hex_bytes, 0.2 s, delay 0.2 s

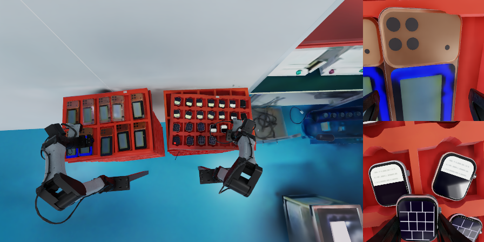R 296 1059 156, -8 97 23, 99 10 -9, 41. L -565 997 110, -2 99 17, 99 0 12, 98. Camera 1063, 0 97 22, 100 0 0

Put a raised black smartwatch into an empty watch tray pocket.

75775976E81680C786A7A80080080080080080004F
